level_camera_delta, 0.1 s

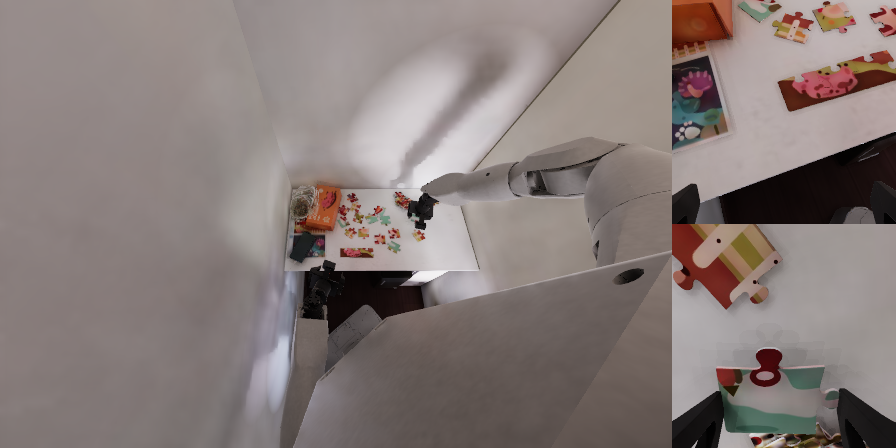R 388 933 489, 3 100 -1, -97 3 23, 60. L -23 861 205, 26 65 72, 94 0 -34, 89. Base. Head -38 65. Camera 983, 0 90 44, 100 0 0

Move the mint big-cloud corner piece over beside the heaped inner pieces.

R498508505500502501495 L500500500500500500499 B500500500 E500499
